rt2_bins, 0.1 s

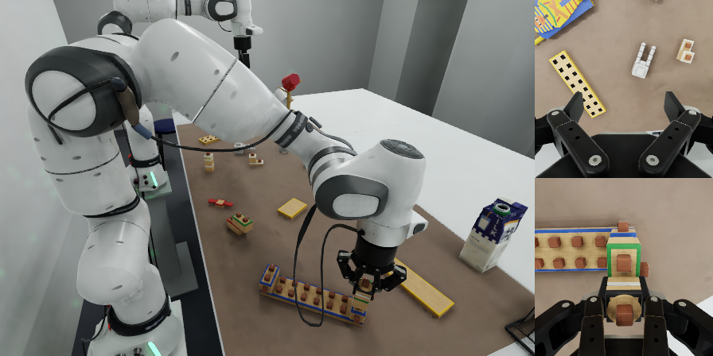R 476 -589 103, -1 -1 -100, 76 -65 -1, 32. L 487 397 354, 3 1 -100, -11 -99 -1, 88. Camera 146 -903 647, 28 80 -53, 95 -33 0

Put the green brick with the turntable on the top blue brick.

0 128 128 126 128 128 128 255 128 128 128 128 128 128 0
